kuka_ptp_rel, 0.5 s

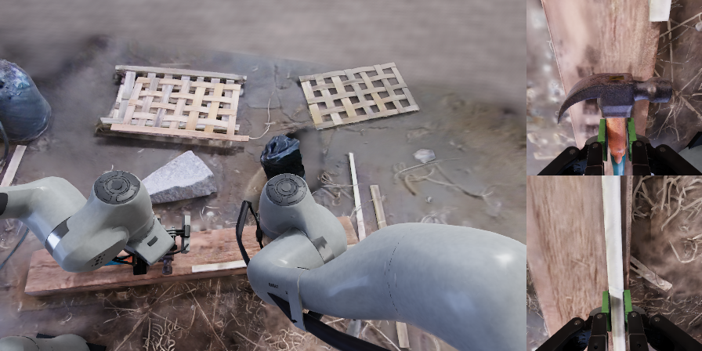R joints 39 11 8 -138 2 146 119, 321 -48 71, -7 -1 -100, -95 -30 7, 17. L joints -27 -16 -3 -167 5 142 40, 265 267 90, -9 12 -99, -96 -29 5, 24. Camera 83 -51 950, 46 8 -88, 16 -99 0

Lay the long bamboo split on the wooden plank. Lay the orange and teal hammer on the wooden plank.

R: PTP_REL {A1 0.06, A2 0.65, A3 -0.03, A4 -0.06, A5 -0.23, A6 0.68, A7 0.14}
R: GRIP(0.3)
L: PTP_REL {A1 0.09, A2 0.81, A3 -0.07, A4 -0.30, A5 0.51, A6 1.36, A7 -0.45}
L: GRIP(0.4)
